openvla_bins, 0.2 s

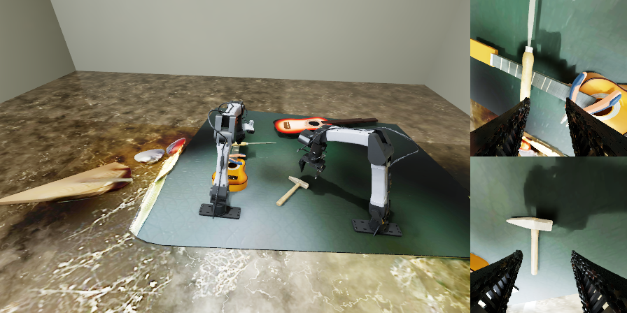R 382 86 1271, -7 80 60, 80 41 -44, 75. L 18 -101 1484, 5 67 74, 23 72 -66, 55. Camera 914, 0 -82 -57

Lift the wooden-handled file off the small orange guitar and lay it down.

113 134 132 125 135 129 204 114 117 140 132 133 135 149
